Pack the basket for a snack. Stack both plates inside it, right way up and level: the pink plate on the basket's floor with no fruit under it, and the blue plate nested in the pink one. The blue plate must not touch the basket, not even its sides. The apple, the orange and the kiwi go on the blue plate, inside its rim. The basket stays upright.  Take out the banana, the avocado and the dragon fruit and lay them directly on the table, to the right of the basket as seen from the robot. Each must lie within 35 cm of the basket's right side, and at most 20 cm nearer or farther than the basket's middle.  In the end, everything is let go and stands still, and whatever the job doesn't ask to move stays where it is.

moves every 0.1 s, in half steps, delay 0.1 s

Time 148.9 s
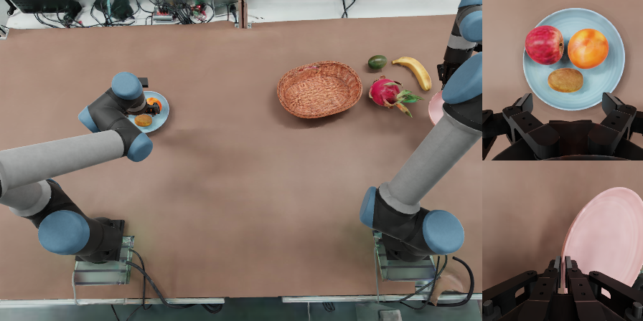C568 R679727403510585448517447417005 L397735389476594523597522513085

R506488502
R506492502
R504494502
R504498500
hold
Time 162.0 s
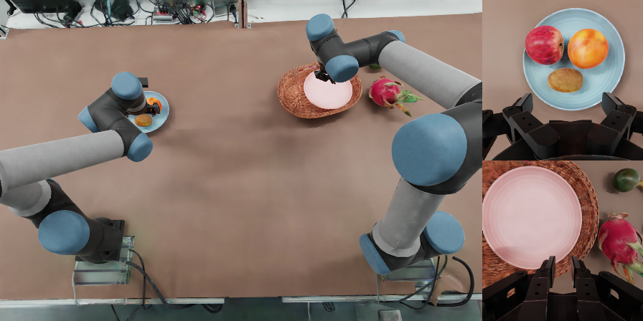C568 R587718413540591504591459508020 L397735389476594523597522513085

R627408438502534520500
R593432451502526516500
R561456467502518510500
R532474480502510506500
R516486490
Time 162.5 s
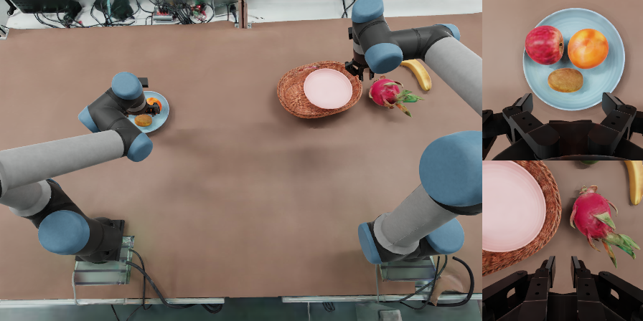C568 R602708406533594500594467496020 L397735389476594523597522513085

R508492494
R504494496
R502496498
hold
hold
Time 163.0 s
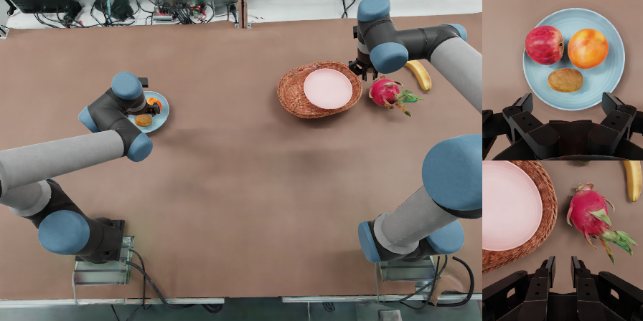C568 R603706405532595500595468494020 L397735389476594523597522513085

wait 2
L496506500498498496500
L482520500496490486500
L464540501490480472500
L442560501487470454500
L422574501487462438500
L406574503489456424500
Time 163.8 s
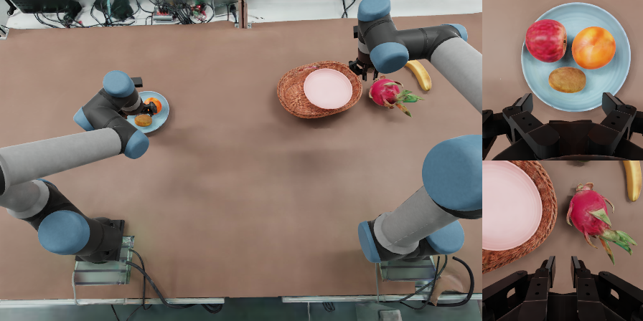C568 R603706405532595500595468494020 L393740389487598518597509521085

L396564500495454416500
L390546500503456412500
L388524496509460414500
L394506492515464420500
L406492489519470434500
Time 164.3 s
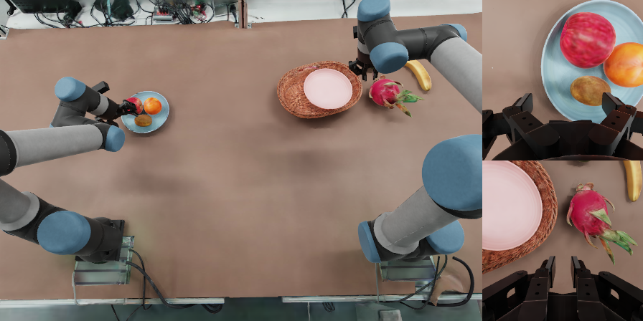C568 R603706405532595500595468494020 L377748390527595519585468542085

L428488489517478450500
L452490489512486468500
L472494492508492482500
L484498494504496490500
L492502496
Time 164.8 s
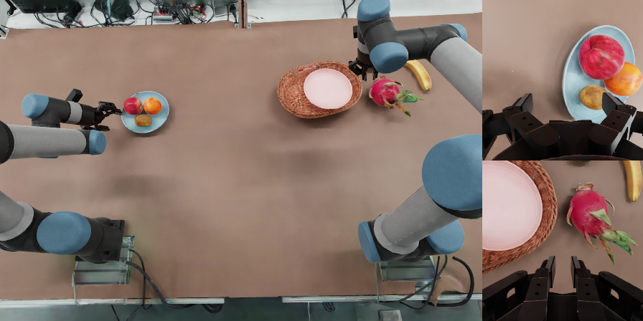C568 R603706405532595500594468494020 L369746389543586529572448547085

L496502498
L498504498
hold
hold
hold
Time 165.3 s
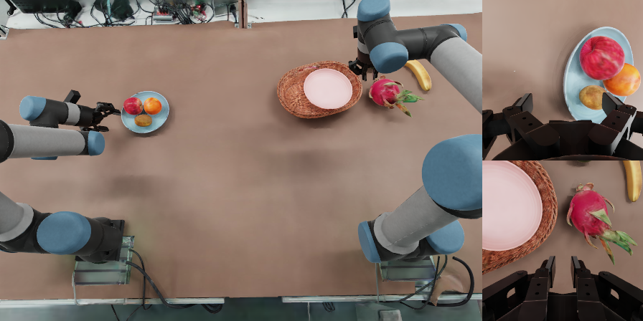C568 R603706405532595500594468494020 L368746388544585529571447547085

hold
hold
hold
L506508504500500502460
L508514506500500502460
L512522510500500502460
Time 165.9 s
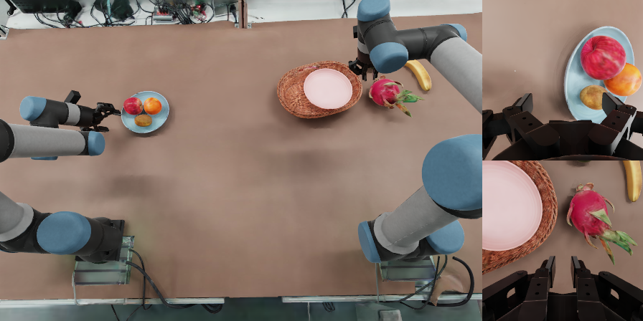C568 R603706405532595500594468494020 L368747388544585529571447547085

L514524510
L514524512500500500460
L514524512500500500462
L512520512500500500475
L510518510500500500475
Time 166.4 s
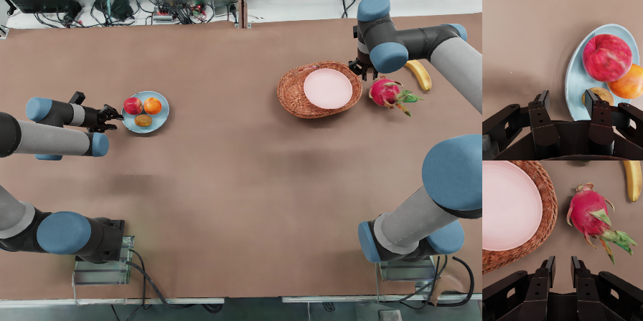C568 R603706405532595500594468494020 L370751390544585529571448547034

L510516510500500500486
L510514510
L510512510
L508512510
L508510510
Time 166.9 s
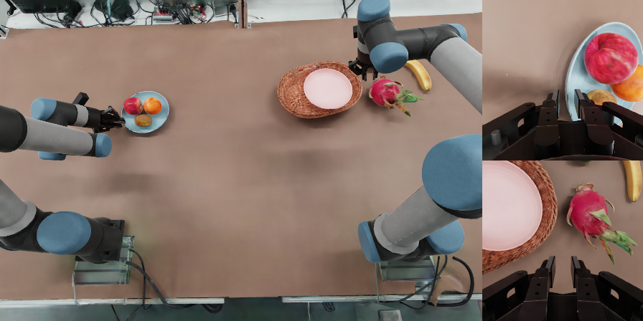C568 R603706405532595500594468494020 L371753390544585528571448547020

L506510508
L506508508
L506508508
L506506508
L506506508
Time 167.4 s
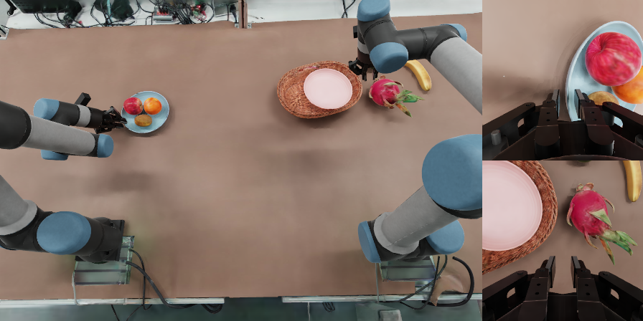C568 R603706405532595500594468494020 L372755391544585528571448547020

L506506506
L506506506
L504506506
L504504506
L504504506
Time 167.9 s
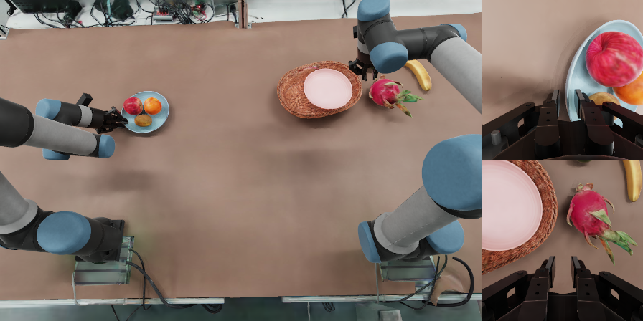C568 R603706405532595500594468494020 L373756391544585528571448547020

L504504508
L506506508
L506506508
L504504506
L504502506
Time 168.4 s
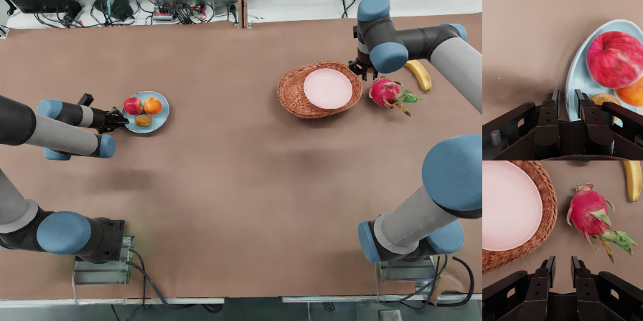C568 R603706405532595500594468494020 L373757392544585528571448547020

L502500504
L502498504
L502498504
L502498504
L500498504
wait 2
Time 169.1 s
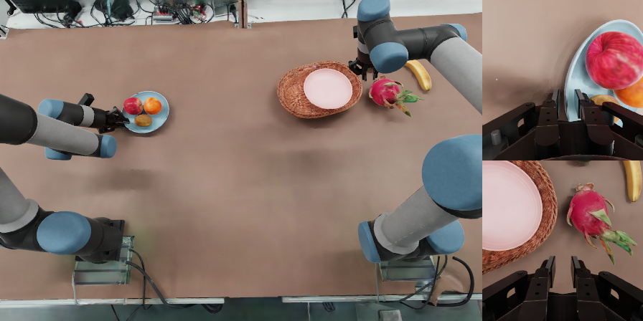C568 R603706405532595500594468494020 L374757392544585529571448547020

hold
hold
hold
L500500498500500500480
L500500498500500500480
L500500498500500500480
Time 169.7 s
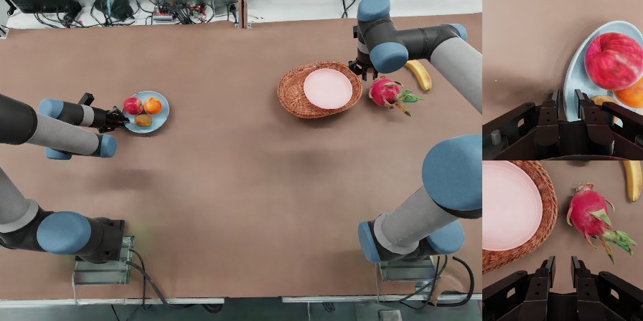C568 R603706405532595500594468494020 L374757393544585529571448547020

hold
L500500498500500500493
L500500500500500500495
L500500500500500500495
L500500500500500500495
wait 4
L500488500
L500476500
L500464500
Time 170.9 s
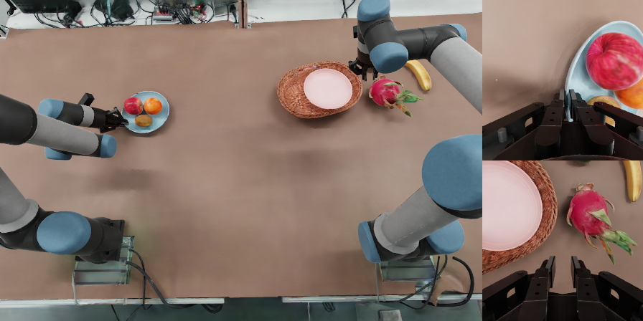C568 R603706405532595500594468494020 L374756392544585529571448547005

L500458500
L500454500
L500452502
L500450502
L500448502
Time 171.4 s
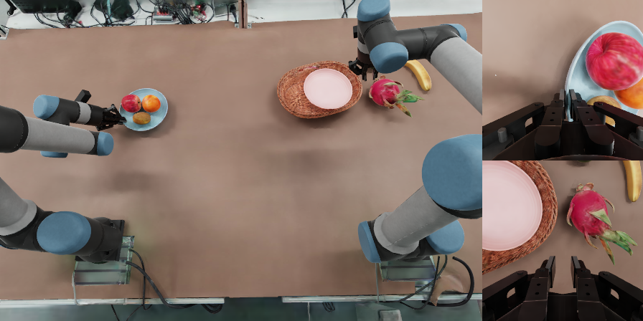C568 R603706405532595500594468494020 L374750392544585528571448547005

L500448502
L500454502
L500454504
L500454504
L500452504
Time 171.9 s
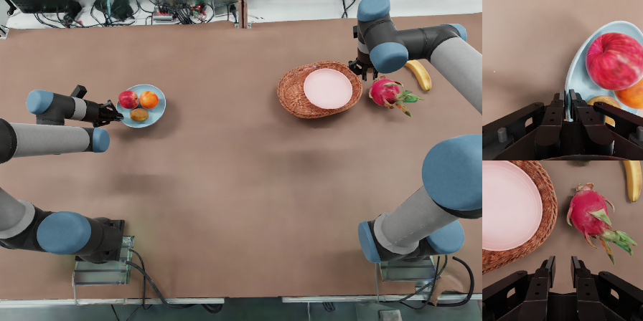C568 R603706405532595500594468494020 L374743392544585528571448547005

L500450504
L500460502
L500472502
L500482502
L500490502
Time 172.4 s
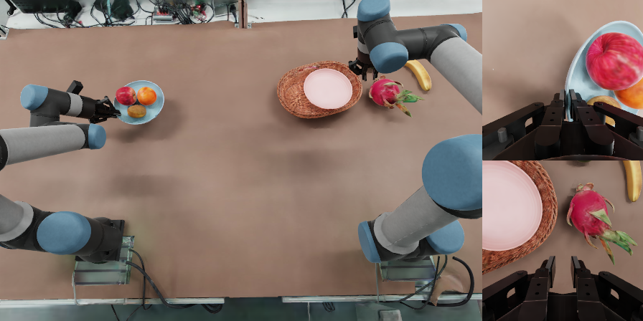C568 R603706405532595500594468494020 L374738392544585528571448547005

L500494504
L500496504
L500498504
hold
hold
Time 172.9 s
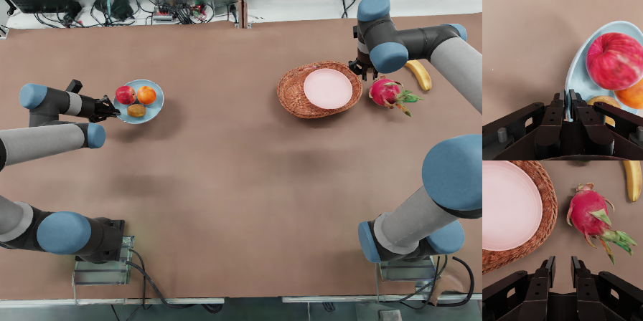C568 R603706405532595500594468494020 L374737392544585529571448547005

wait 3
L504500504
L518498522
L539496551498504500495
L569492583
L602488616496508502495
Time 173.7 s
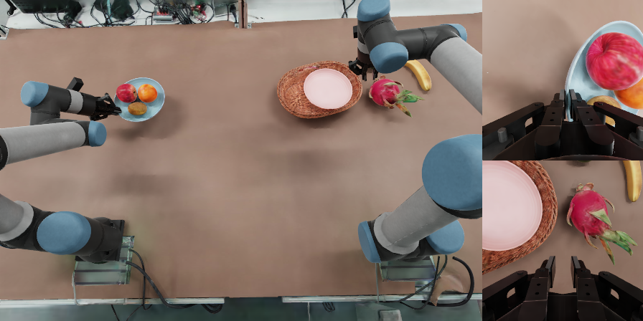C568 R603706405532595500594468494020 L376736396544585528572448546005

L640486642496508502495
L680484665496510504495
L650488630496508504495
L684488637496510504495
L720488639496510504495
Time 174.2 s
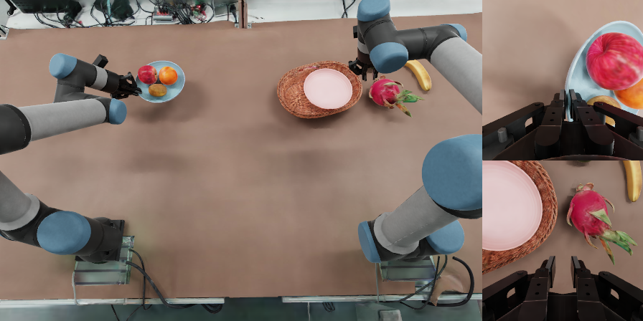C568 R603706405532595500594468494020 L397734418544586525574450544005

L684492609498508502495
L728492614498510502495
L770492608498510502495
L725494583498508502495
L771496578498510502495
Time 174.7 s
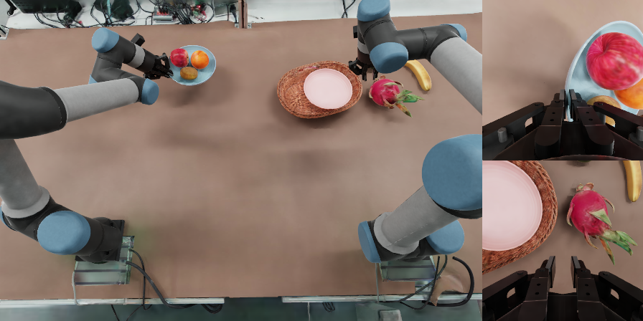C568 R603706405532595500594468494020 L431732436544587522577451540005

L703498551498508502495
L751500544498510502495
L798500529498510502495
L748502516498508502495
L788502498498510502495
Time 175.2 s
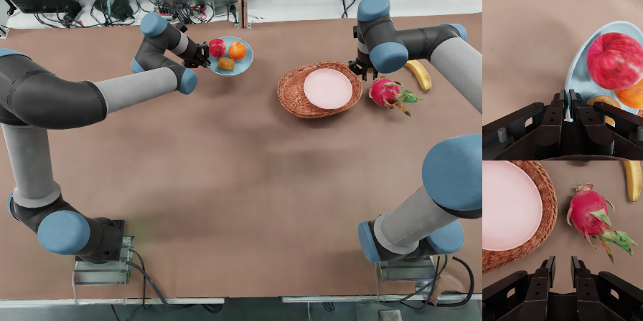C568 R603706405532595500594468494020 L469731444544588519579452537005

L714504491498506502495
L750506472498508502495
L781508450498510500495
L729508453498508500495
L751508432500508500495
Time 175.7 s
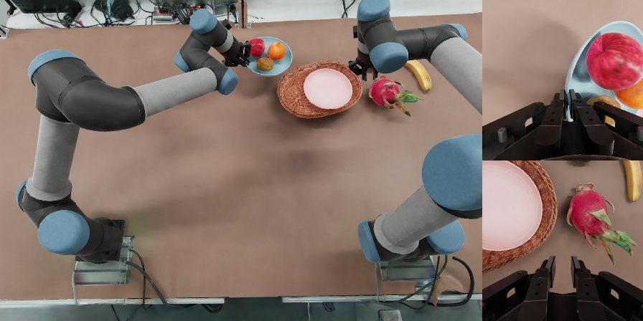C568 R603706405532595500594468494020 L507731441545588517581452534005

L753510414500508500495
L699510427500506500495
L703510413500506500495
L693512407498506500495
L684512403498506500495
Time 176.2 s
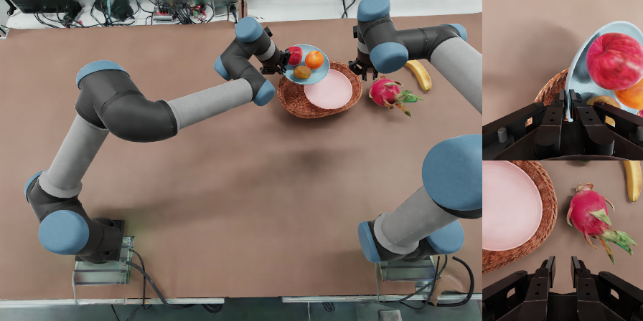C568 R603706405532595500594468494020 L536731432546588515582452531005

L661512408
L621510426
L579508449
L546508469
L524506482
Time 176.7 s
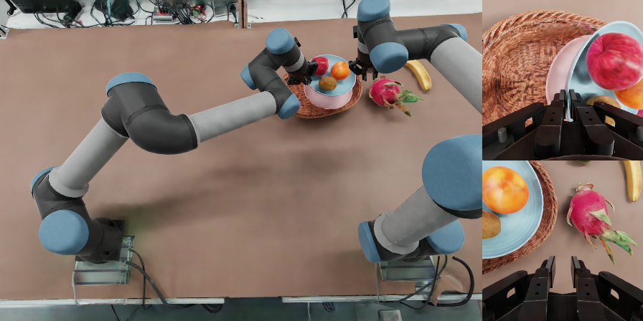C568 R603706405532595500594468494020 L559732420546588514583452529005

L512506488
L506506492
L504506494
L502506496
L502504498
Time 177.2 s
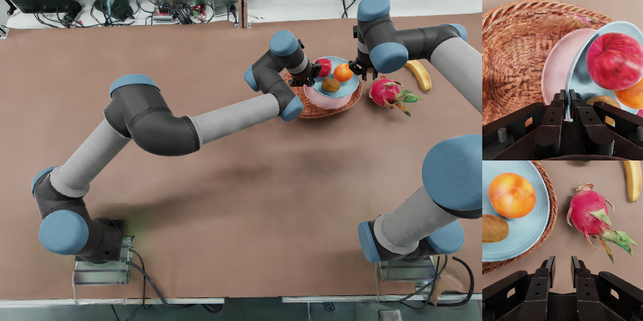C568 R603706405532595500594468494020 L560733419546588514583452529005

hold
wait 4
L500510500
L500520500502498500495
L500528498502496498495
L500534498
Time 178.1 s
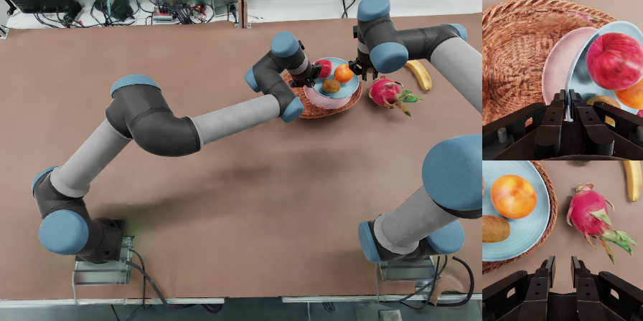C568 R603706405532595500594468494020 L560734418546588514583452529005

L500536496502494498495
L500536496
L500530496
L500528498
L500526498
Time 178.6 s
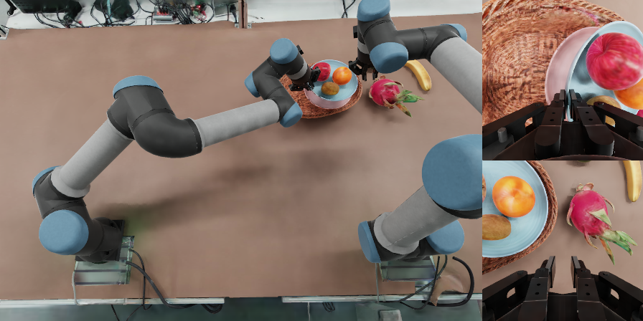C568 R603706405532595500594468494020 L560739418546587516582451531005

L500526498
L498524498
L498522498
L498520498
L498520498
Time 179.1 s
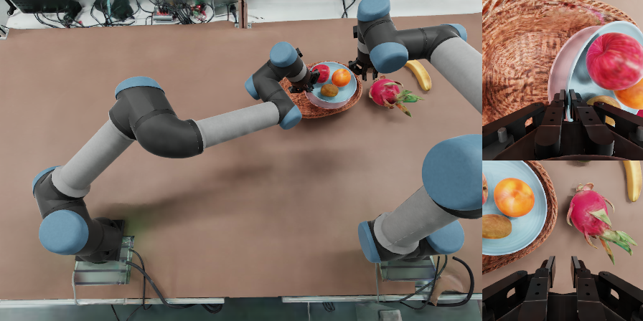C568 R603706405532595500594468494020 L561741418546587516581451531005

L498518498
L498516498
L500516498
L500514498
L500514498
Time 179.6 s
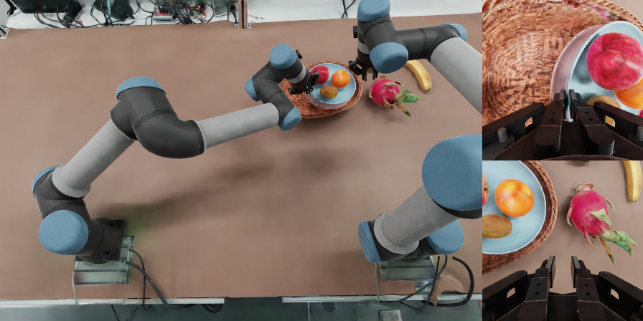C568 R603706405532595500594468494020 L560743418546587516581451531005

L498514500
L498512500
L498512500
L498512500
L498512500
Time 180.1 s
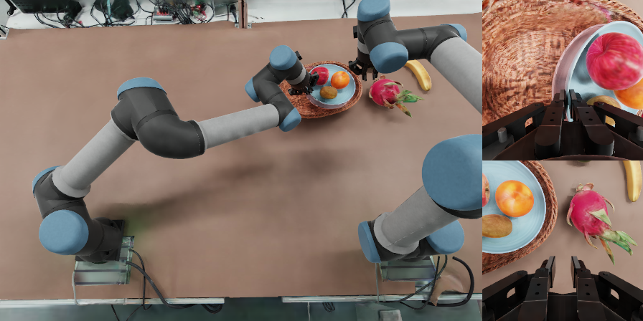C568 R603706405532595500594468494020 L561745418546587516581451531005

L498512500
L498512500
L498512500
L498510500
L498508498
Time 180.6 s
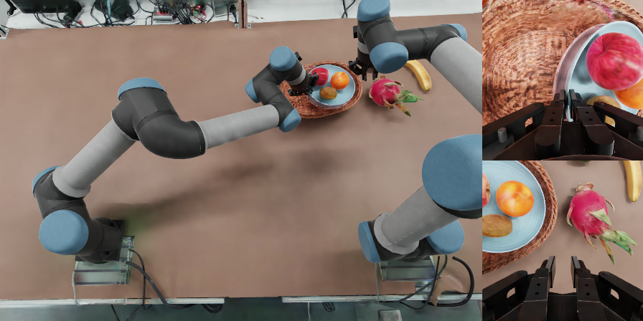C568 R603706405532595500594468494020 L561746418546587516581451531005

L498506498
L498506498
L498504500
hold
hold
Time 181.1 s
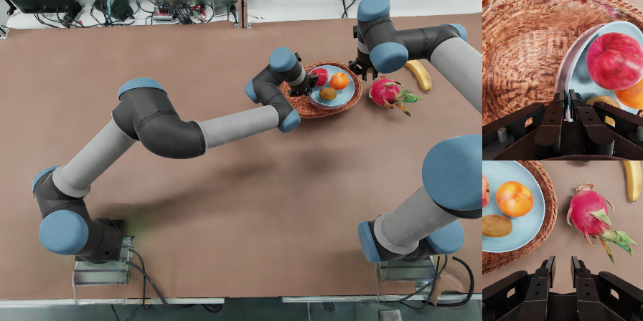C568 R603706405532595500594468494020 L560747418546587516581451531005

hold
hold
L500498500502500500514
L498498500502500500508
L498494498502500500508
L496490498500500500508
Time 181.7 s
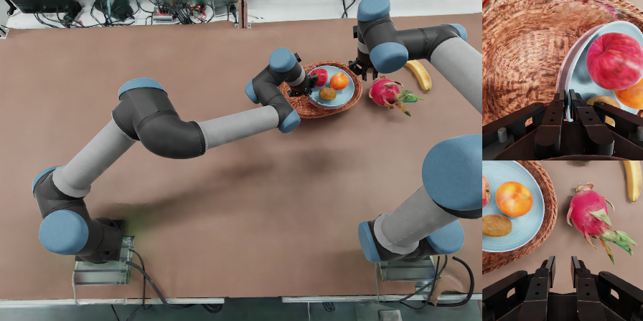C568 R603706405532595500594468494020 L560747418546587516582451531009

L494476496
L492464496
L490454496
L488448494
L488450496
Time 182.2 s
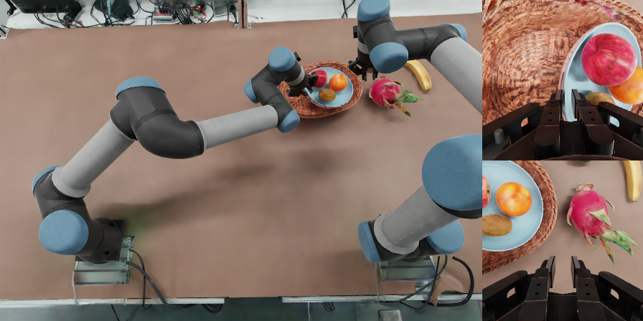C568 R603706405532595500594468494020 L559744417546587516582451531013

L490448496
L492446498
L496444500
L496442500
L498446502
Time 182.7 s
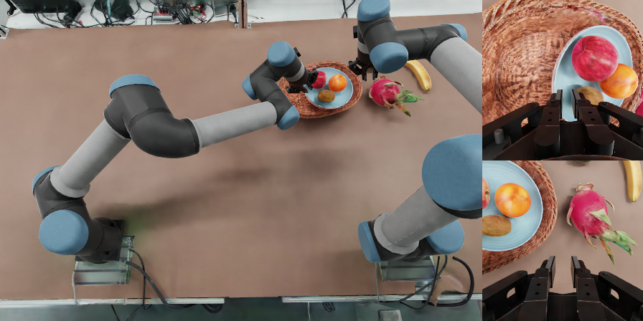C568 R603706405532595500594468494020 L558738417546587516582452531013

L500454502
L500464502
L500474502
L500480502
L500482502
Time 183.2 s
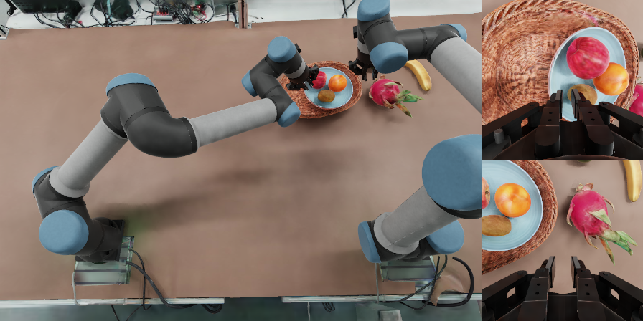C568 R603706405532595500594468494020 L558734417546588516582452531013

L500484502
L500486502
L500490502
L502494502
hold
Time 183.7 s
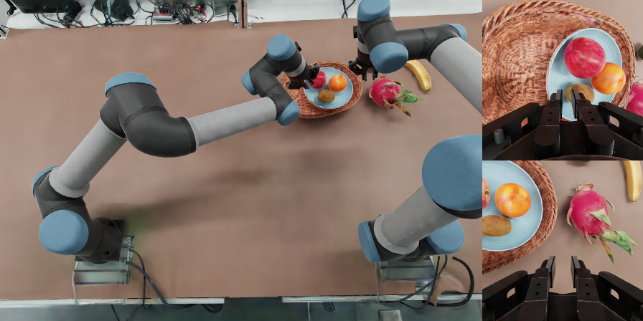C568 R603706405532595500594468494020 L558732417546587516582451531013

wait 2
L500504498
L498506498
L498506498
L498506498
L500504498
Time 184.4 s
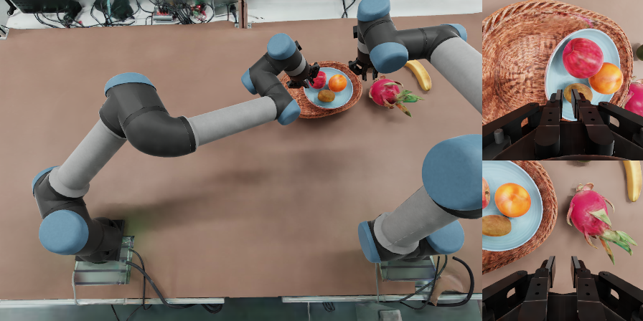C568 R603706405532595500594468494020 L558731417546587516581451531013

L500504500
hold
hold
R500500500500500500540 L500490500500500500540
R500500500500500500540 L500478500500500500540
R502500500500500500540 L500466500500500500540
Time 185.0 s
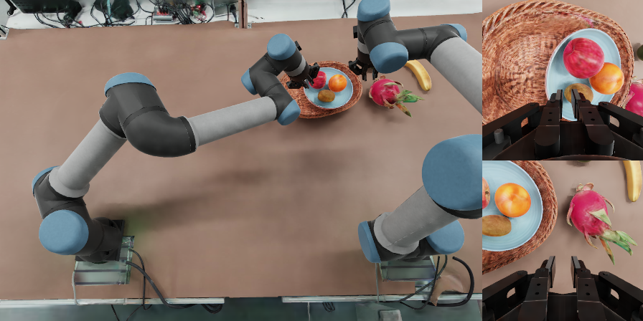C568 R603706405532595500594468494020 L558732417546587516582451531013

R500500500500500500540 L500456500502500500540
R500500500500500500540 L502452500502500500540
R500500500500500500538 L502450500502500500540
R500500500500500500525 L502454500500500500533
R500500500500500500525 L502456500500500500532
